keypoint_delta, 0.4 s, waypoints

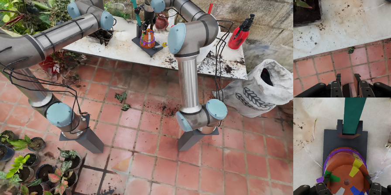R 26 811 1039, -3 100 -2, 70 3 71, 64. L -263 738 823, -5 100 -4, 92 3 -38, 28. Camera 947, 2 87 49, 100 -2 0

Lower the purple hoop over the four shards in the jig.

R499511500526502525476499475 L500500500500500500500500500
